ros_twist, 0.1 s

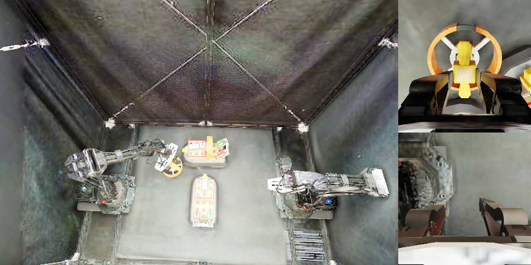R 1 -333 200, -1 1 -100, 0 100 1, 45. L 146 178 87, -3 -10 -99, 88 -47 2, 31. Camera -219 19 1228, 44 2 -90, 3 -100 0

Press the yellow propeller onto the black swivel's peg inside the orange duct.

right_twist: {linear: {x: 0.000, y: 0.000, z: 0.000}, angular: {x: 0.00, y: 0.00, z: 0.00}}
right_gripper: {position: 0.046}
left_twist: {linear: {x: 0.009, y: 0.004, z: 0.002}, angular: {x: 0.00, y: 0.00, z: 0.00}}
left_gripper: {position: 0.000}
